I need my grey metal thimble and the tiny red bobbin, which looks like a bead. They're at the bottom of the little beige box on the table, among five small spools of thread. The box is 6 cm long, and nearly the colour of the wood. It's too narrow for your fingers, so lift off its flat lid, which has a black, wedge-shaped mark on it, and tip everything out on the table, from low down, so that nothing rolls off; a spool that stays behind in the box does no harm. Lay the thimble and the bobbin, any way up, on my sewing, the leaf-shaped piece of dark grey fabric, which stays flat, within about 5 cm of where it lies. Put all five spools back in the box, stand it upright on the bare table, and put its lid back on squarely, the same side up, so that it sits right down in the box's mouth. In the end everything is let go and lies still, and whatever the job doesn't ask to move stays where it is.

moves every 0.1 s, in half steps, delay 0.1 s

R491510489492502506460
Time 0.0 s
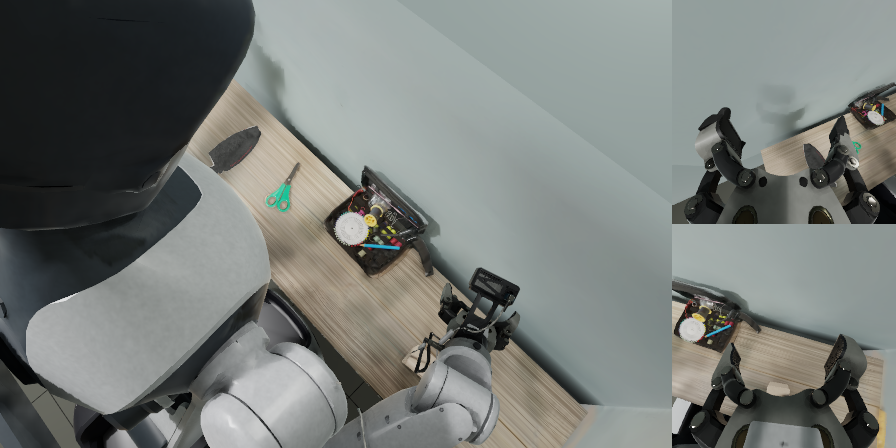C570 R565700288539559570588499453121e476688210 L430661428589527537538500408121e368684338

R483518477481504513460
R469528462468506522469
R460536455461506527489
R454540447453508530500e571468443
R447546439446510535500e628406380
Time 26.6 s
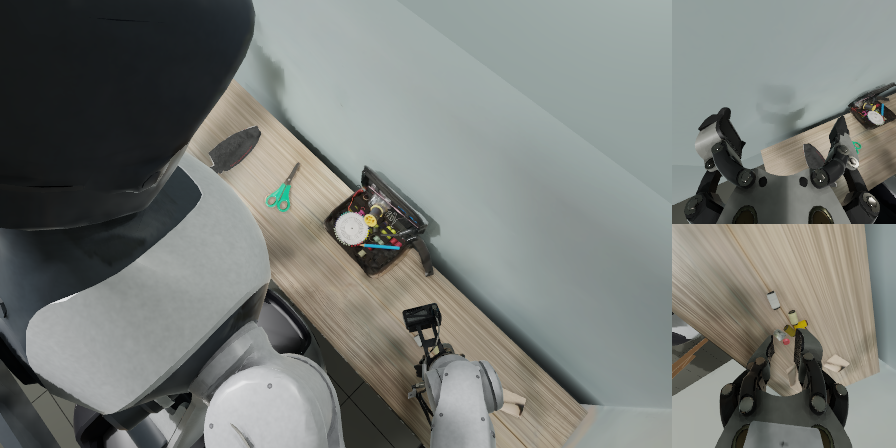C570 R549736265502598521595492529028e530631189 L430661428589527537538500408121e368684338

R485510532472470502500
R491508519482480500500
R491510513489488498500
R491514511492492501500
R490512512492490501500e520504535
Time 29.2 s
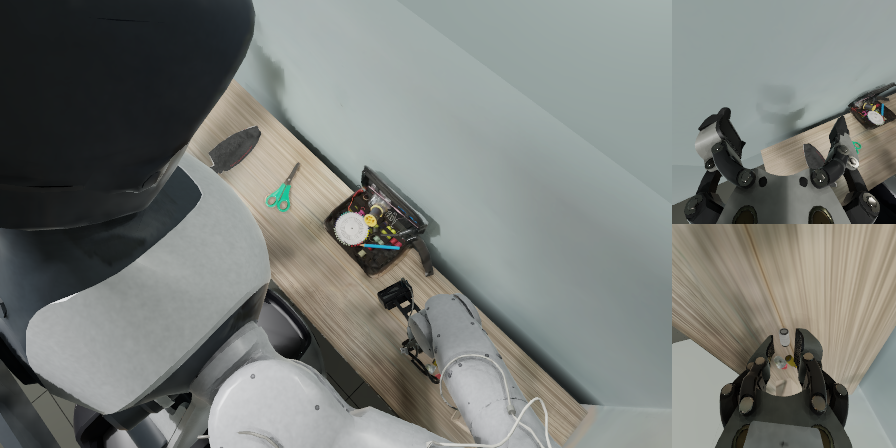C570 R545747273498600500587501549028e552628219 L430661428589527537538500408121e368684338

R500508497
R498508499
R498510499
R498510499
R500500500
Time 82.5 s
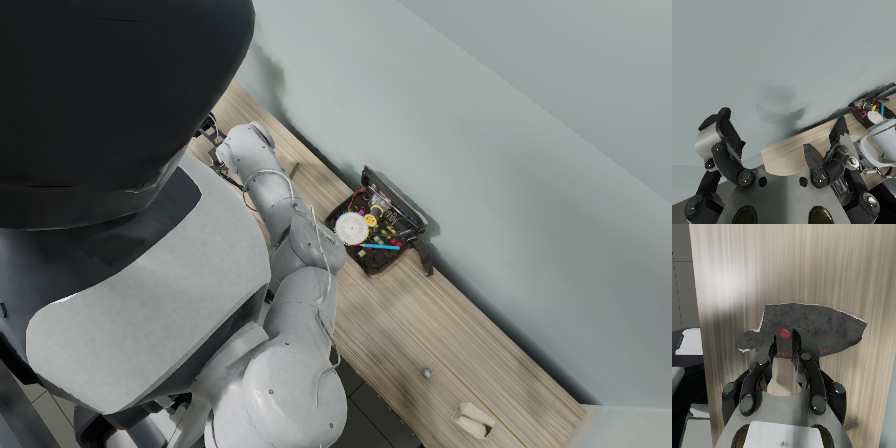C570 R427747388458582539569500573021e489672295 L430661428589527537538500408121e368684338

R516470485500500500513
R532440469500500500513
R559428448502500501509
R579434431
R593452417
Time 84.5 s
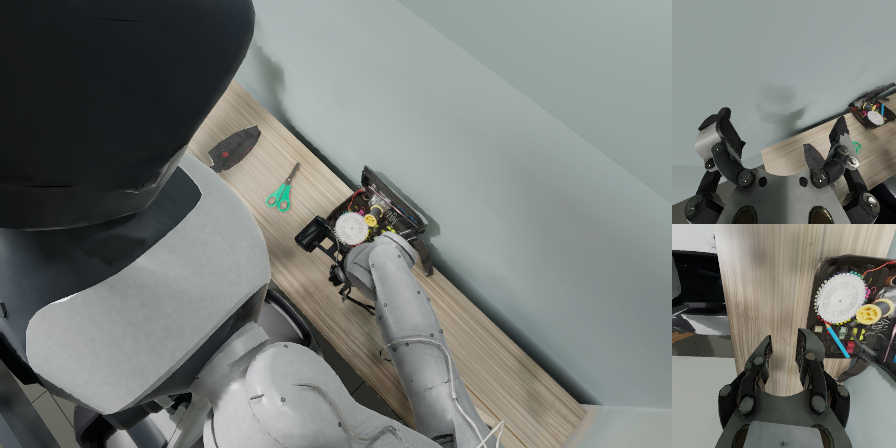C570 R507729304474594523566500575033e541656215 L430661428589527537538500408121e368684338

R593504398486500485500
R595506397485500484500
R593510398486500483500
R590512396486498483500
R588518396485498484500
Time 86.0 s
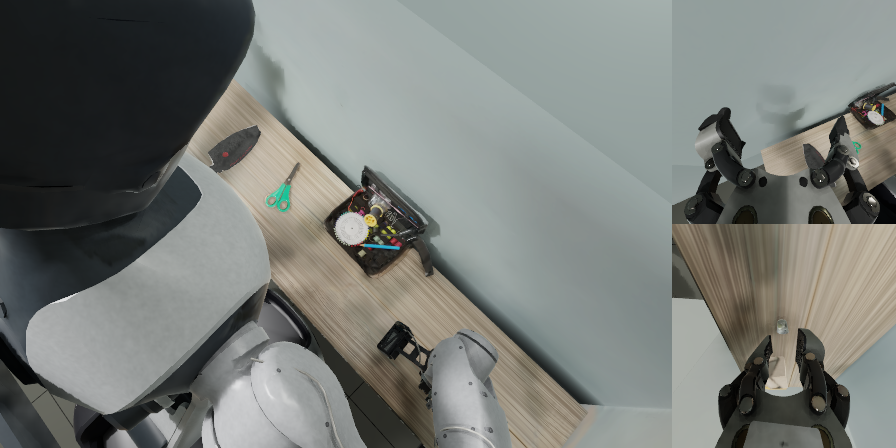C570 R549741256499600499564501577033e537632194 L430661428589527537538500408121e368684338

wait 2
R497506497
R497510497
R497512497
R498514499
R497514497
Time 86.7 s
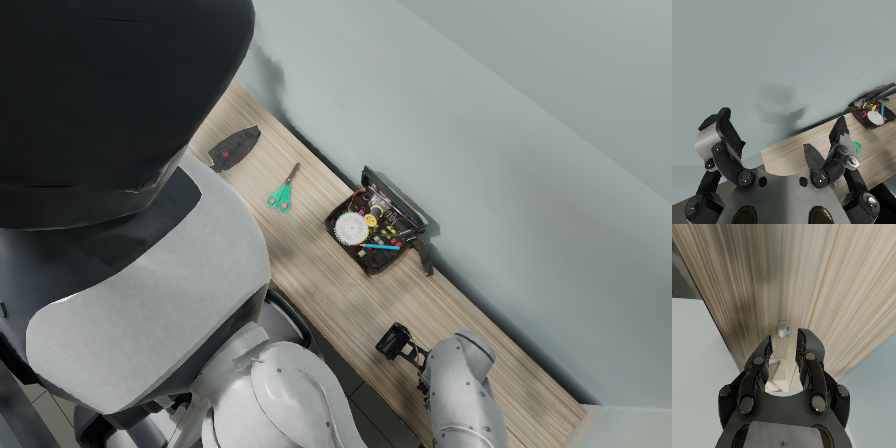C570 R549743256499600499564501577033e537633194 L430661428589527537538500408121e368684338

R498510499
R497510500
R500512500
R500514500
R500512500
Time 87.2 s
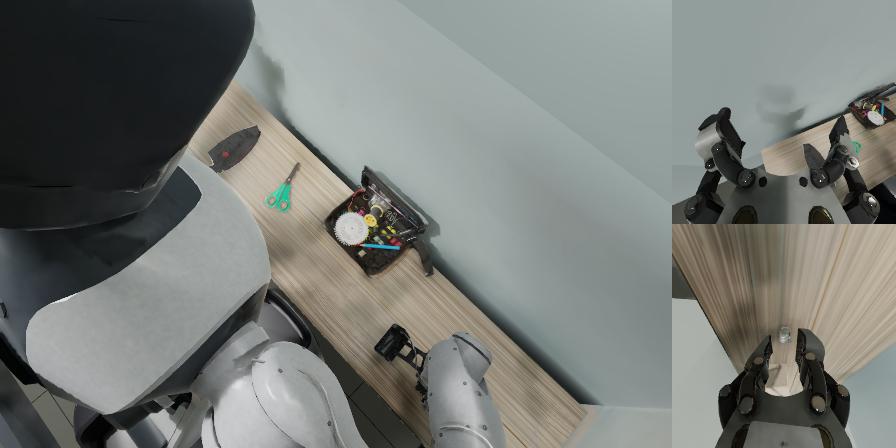C570 R548746255499600499564501577033e537635195 L430661428589527537538500408121e368684338

R499512502
R499512502
R500508500502500501467
R500504500502500501467
R501502498501500498480
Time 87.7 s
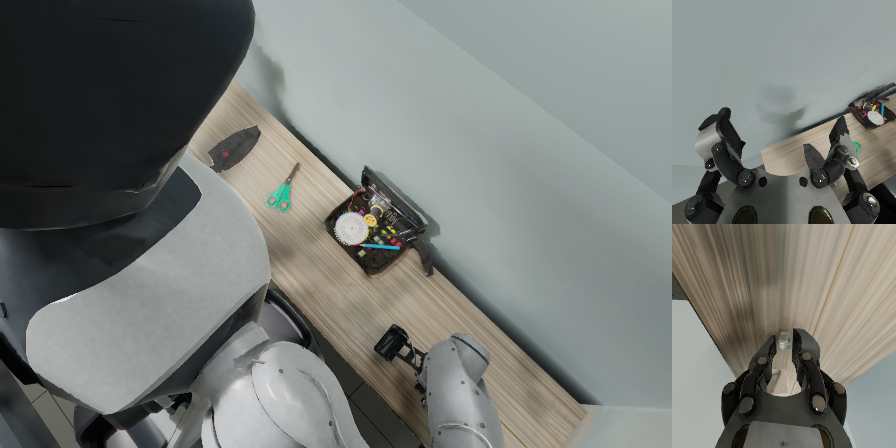C570 R548748256498600500564501577018e537636196 L430661428589527537538500408121e368684338

R501502498501500498484
R501502498500500500484
R500502497499500502484
hold
hold
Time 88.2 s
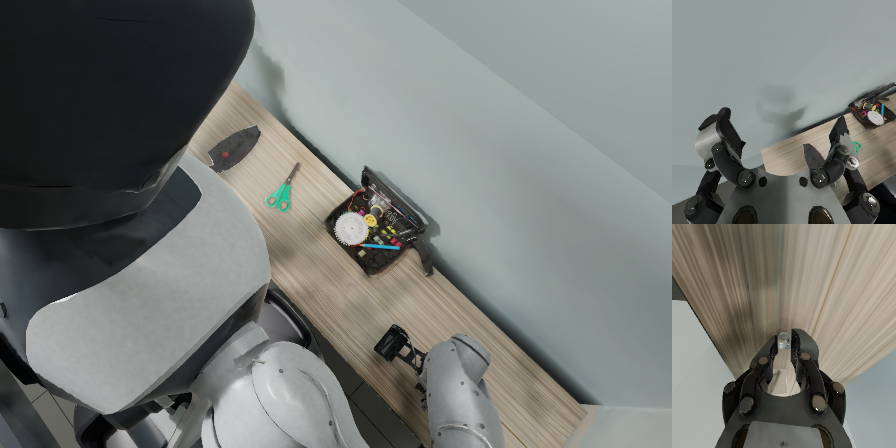C570 R548748256499600500564501577018e537635195 L430661428589527537538500408121e368684338

hold
R496468505
R491434511
R468428555512502508490
R448444587522504517490
R433456601526504522490
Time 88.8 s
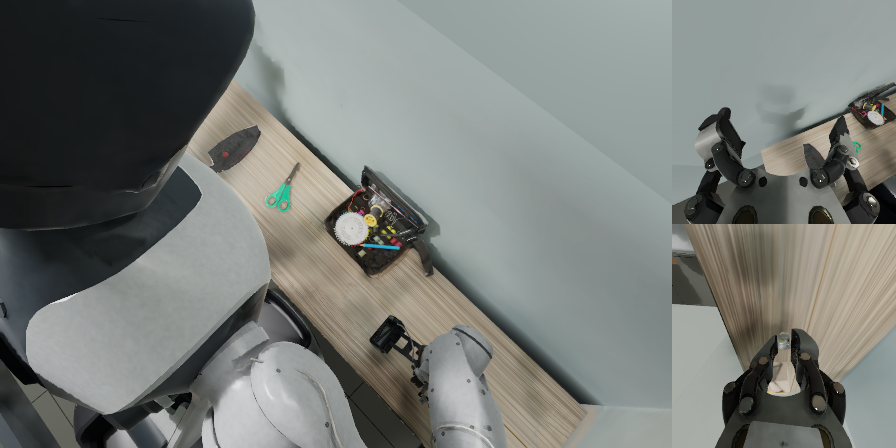C570 R541737264491599506565502576018e537634195 L430661428589527537538500408121e368684338

R431462604523504522490
R427468606523504522490
R425472607524504521490
R421480603520502517490
R418484604517502514490
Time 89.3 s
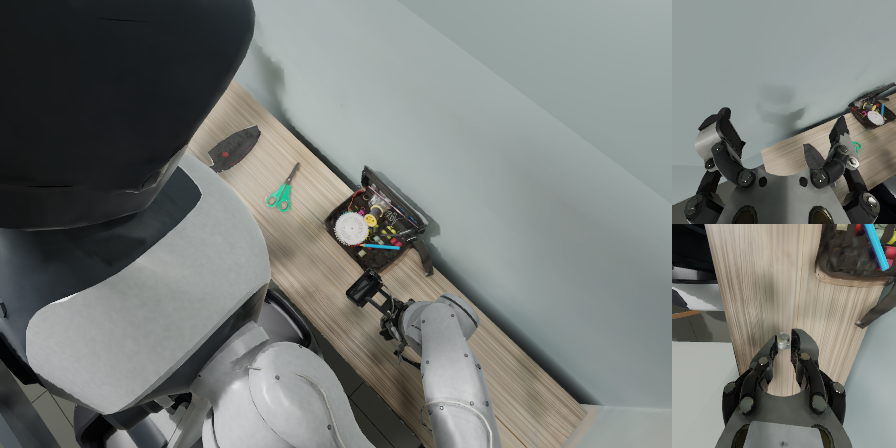C570 R522731288473593524569501573018e539643201 L430661428589527537538500408121e368684338

R412488604517500514490
R409492601517500514490e491588553
R406496599514502515490e483594557
R406496599514504517490
R406496599515502516490
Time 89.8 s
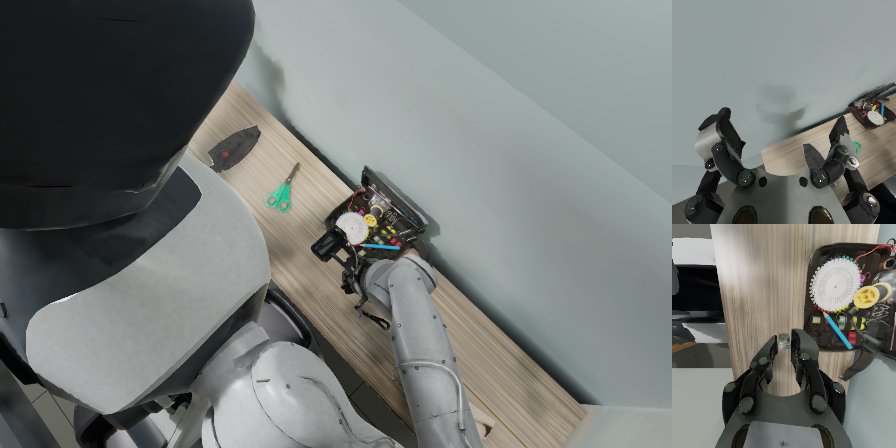C570 R499729315462585537570500571018e537663216 L430661428589527537538500408121e368684338

R408498597514502515490
R406498596512500516490
R409498599514500515490
R414500603511500509490e444570586
R415500604503500505490e436566601
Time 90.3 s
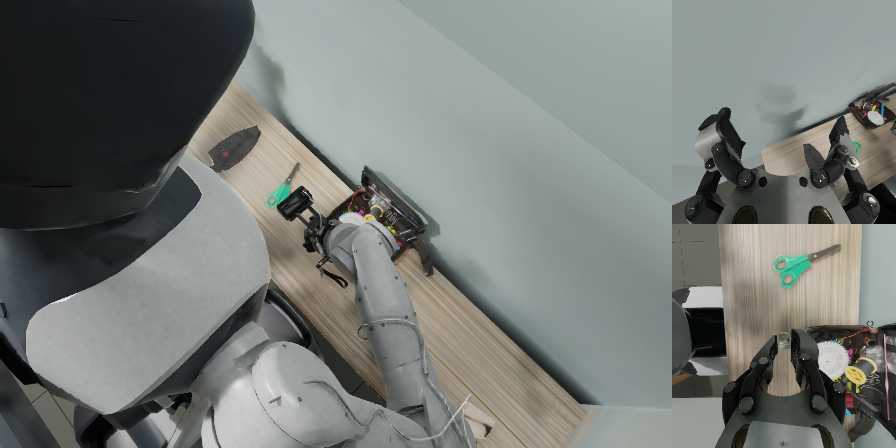C570 R480730336456577545571500570018e530677234 L430661428589527537538500408121e368684338

R416498609
R419496612
R421498609
R421500609
R423504608e424504606
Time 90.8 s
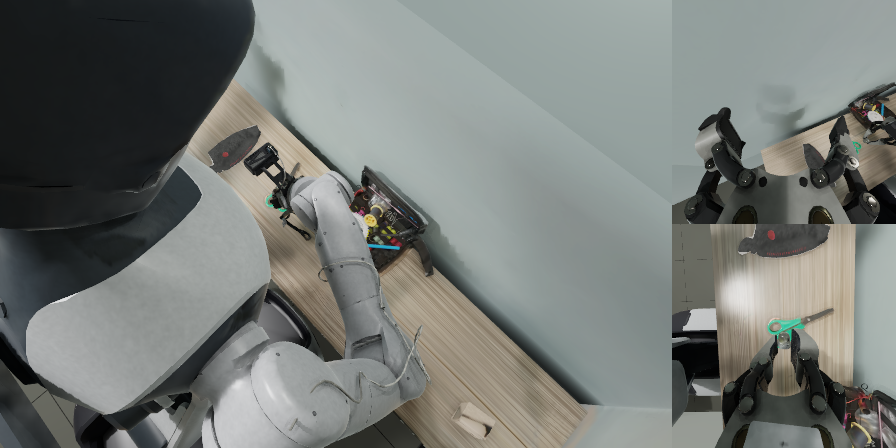C570 R461732362454577545571501570018e515685259 L430661428589527537538500408121e368684338

R421506609e418494604
R423510598
R429516584
R434526573
R438530568
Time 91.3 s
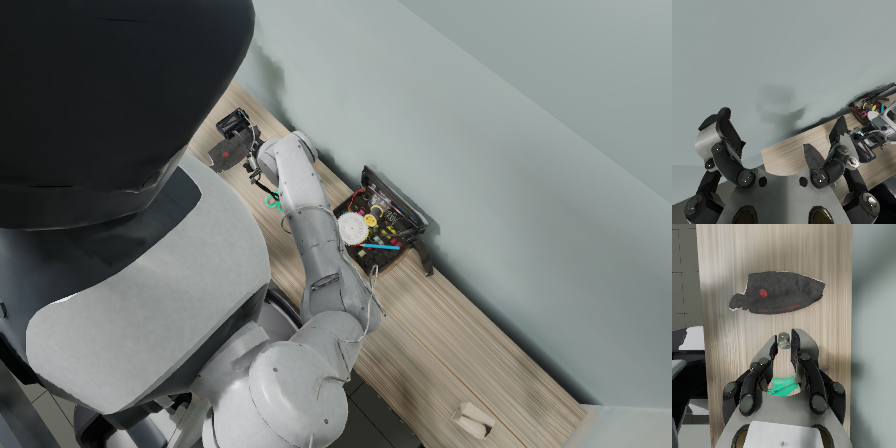C570 R444737384454576545572501570018e498682281 L430661428589527537538500408121e368684338

R442532561
R446532556
R467516532
R488502511
hold
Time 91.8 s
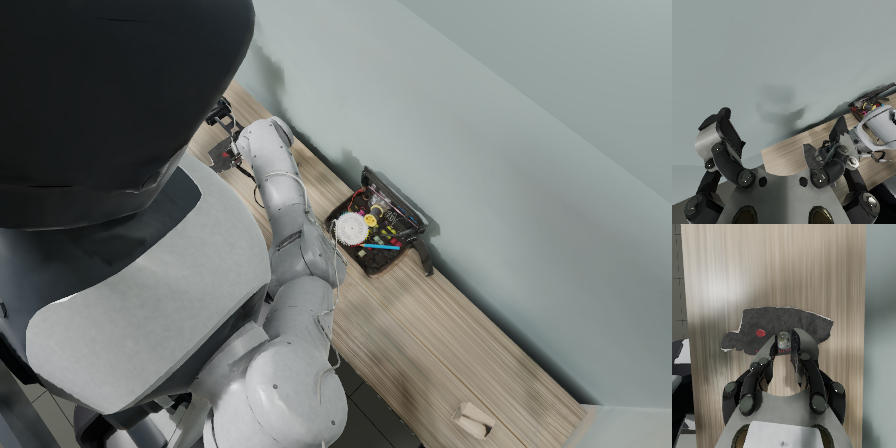C570 R434742395454576545571502570018e486674294 L430661428589527537538500408121e368684338

hold
hold
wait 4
R500504500
R500510500
R499512502
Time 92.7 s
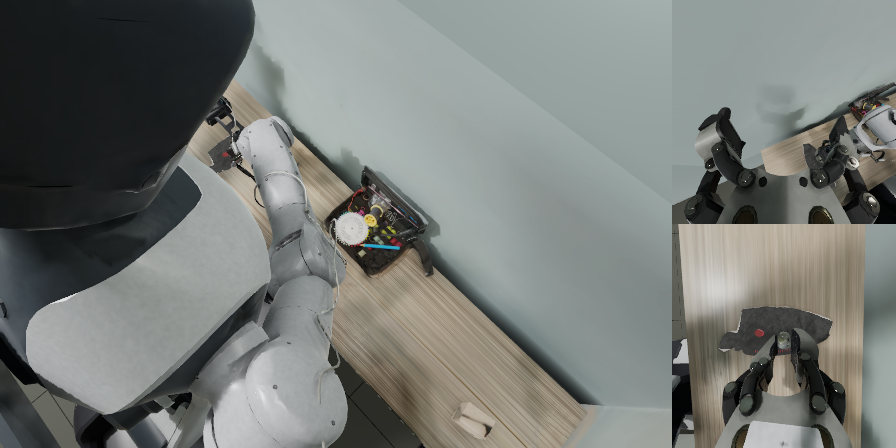C570 R435743395454576545571501570018e486674294 L430661428589527537538500408121e368684338

R499510502
R499508502
R500508500
R500506500
R499506502
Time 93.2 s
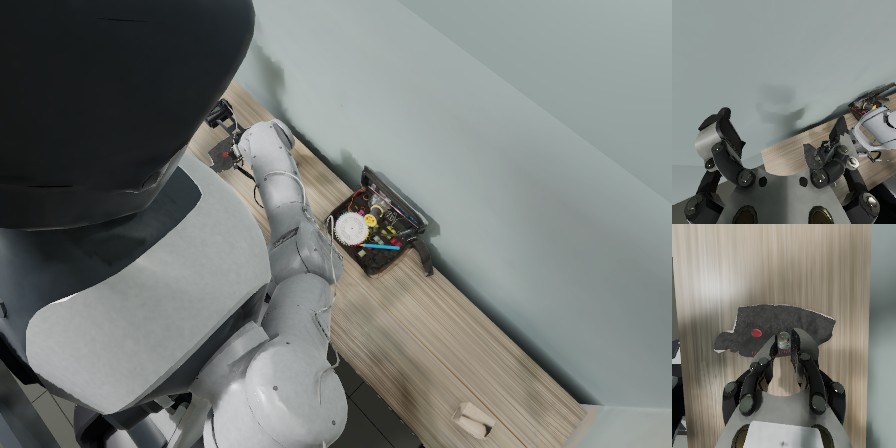C570 R435746395454576545571501570018e485673295 L430661428589527537538500408121e368684338

R497506500
R500508497
R500500500
hold
hold
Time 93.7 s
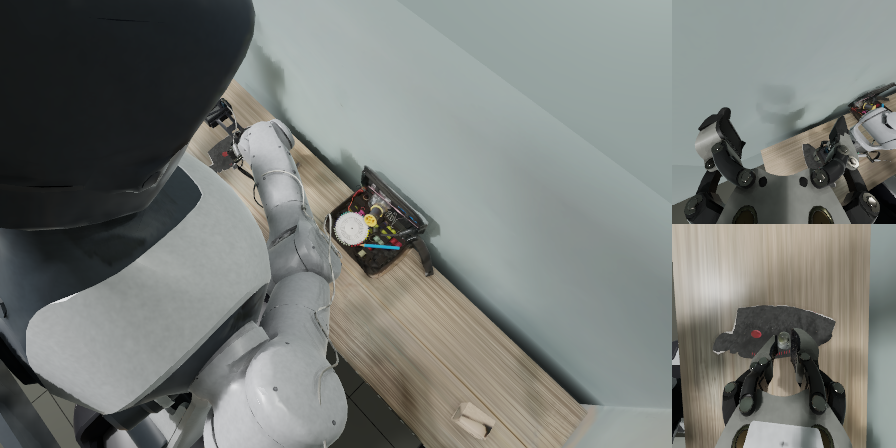C570 R434746395454576546571501570018e484672295 L430661428589527537538500408121e368684338

hold
R500500500500500500514
R500500500500500500511
R500500500500500500509
hold
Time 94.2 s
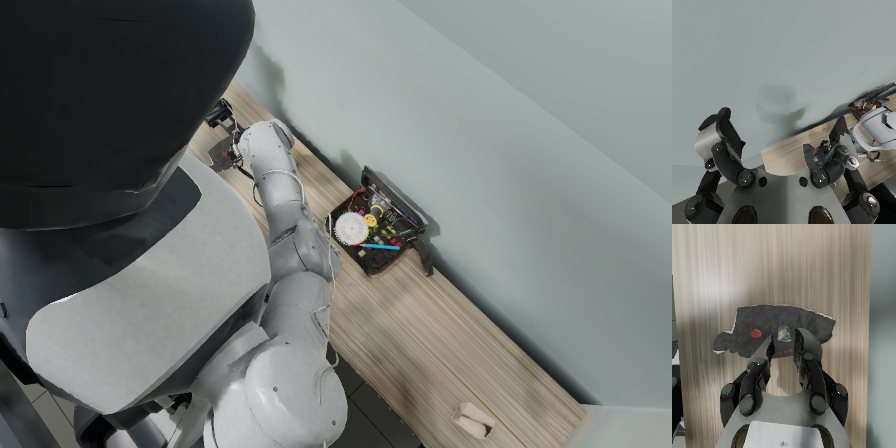C570 R434746395454576545571501570027e485673295 L430661428589527537538500408121e368684338

hold
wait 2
R509474489
R518452479
R530436460503500503540
R538434441502502501540
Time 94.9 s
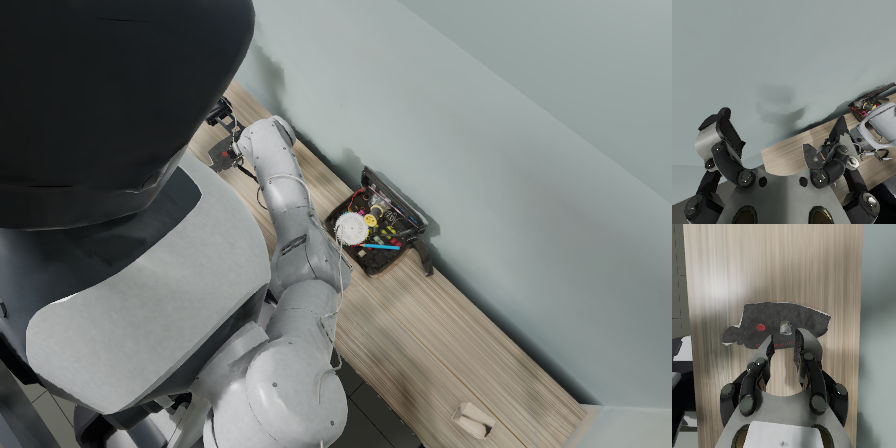C570 R438736389454577545571501571049e492678287 L430661428589527537538500408121e368684338

R543438426502502501531
R541442422502500501511
R536454431
R531460442
R518478468
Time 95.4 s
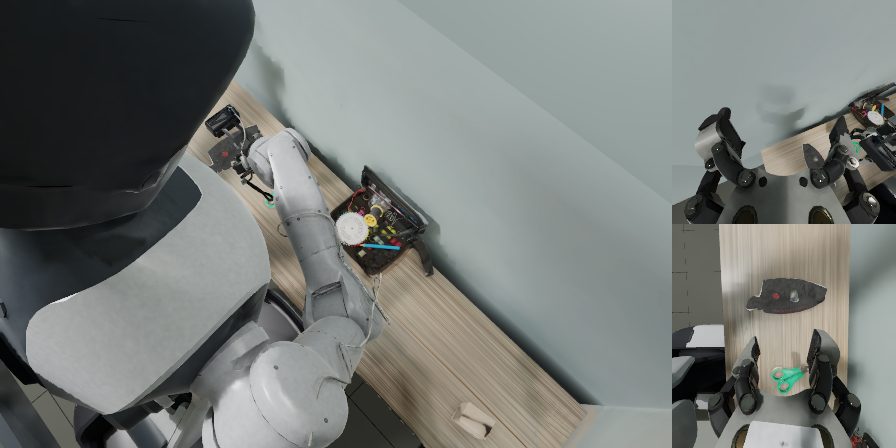C570 R446724374454576545571501571069e503685275 L430661428589527537538500408121e368684338

R508494488
hold
hold
hold
hold
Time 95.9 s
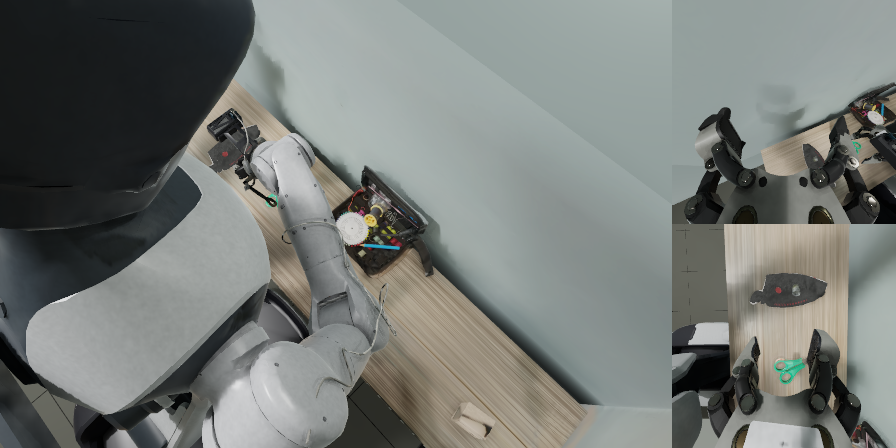C570 R447723372454576546571500571069e505686272 L430661428589527537538500408121e368684338

hold
hold
hold
hold
hold
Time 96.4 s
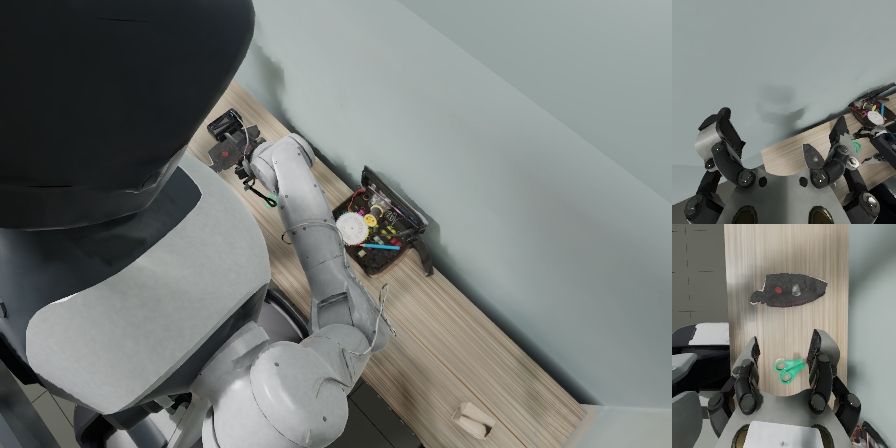C570 R447723372454576546571501570069e505686272 L430661428589527537538500408121e368684338

hold
hold
hold
hold
hold
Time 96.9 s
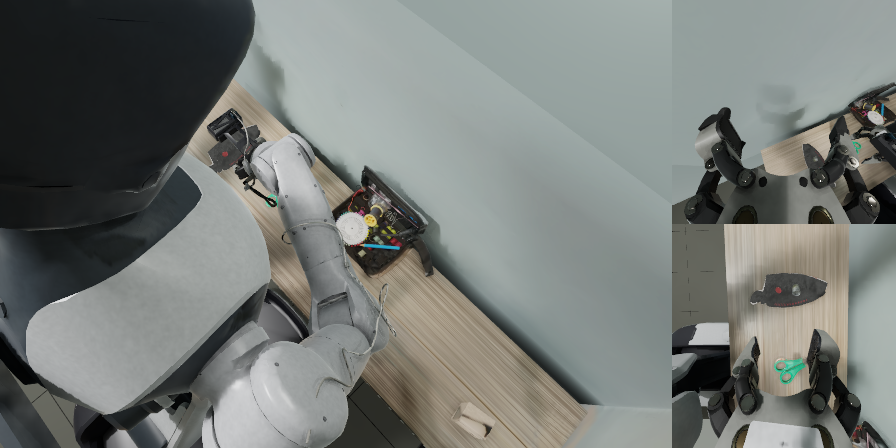C570 R447723372454576546571501570069e505686272 L430661428589527537538500408121e368684338

done
